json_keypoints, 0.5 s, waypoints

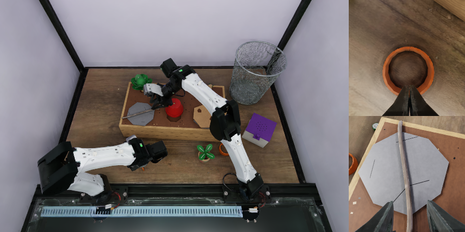R 367 101 160, -15 67 -72, 97 22 0, 33. L 151 167 55, 38 22 -90, 52 -85 1, 0. Camera -177 4 938, 53 0 -85, -1 -100 0
{"right": {"points": [385.8, 20.0, 246.3, 341.6, 95.0, 159.7, 392.8, 106.8, 159.7]}, "left": {"points": [105.5, 140.7, 163.2, 155.9, 158.9, 55.3, 145.5, 175.9, 55.2]}}

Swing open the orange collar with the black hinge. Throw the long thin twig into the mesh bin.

{"right": {"points": [381.9, 22.5, 246.8, 334.2, 97.8, 162.4, 384.9, 110.9, 161.7]}}
